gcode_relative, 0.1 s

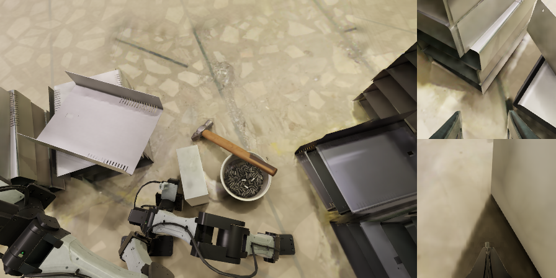R 217 125 43, 79 -18 -58, -20 -98 2, 2. L 148 473 343, 46 70 -55, 83 -56 -2, 37. Camera 67 -17 881, 40 1 -92, -1 -100 -1

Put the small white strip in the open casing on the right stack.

T1 G91 G1 X-0.4 Y-0.1 Z0.3 A0.2 B0.5 C0.0 S0.1
T2 G91 G1 X0.0 Y0.0 Z0.0 A0.0 B0.0 C0.0 S38.0
